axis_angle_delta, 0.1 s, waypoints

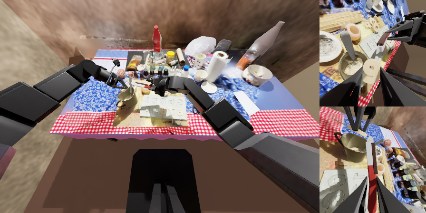R 584 81 139, 39 74 -55, 91 -20 38, 21. L 569 227 161, -1 -68 -73, -60 -58 55, 37. Base. Camera 217 28 546, 50 0 -87, 0 -100 0

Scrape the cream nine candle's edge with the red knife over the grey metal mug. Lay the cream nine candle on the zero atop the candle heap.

right position: 0.2 0.2 0.0; rotation: -0.23 0.95 -0.21 0.8; gripper: 0.0
left position: 0.1 0.3 -0.2; rotation: -0.62 0.66 -0.41 0.6; gripper: 0.0
base: 0.0 0.0 0.0
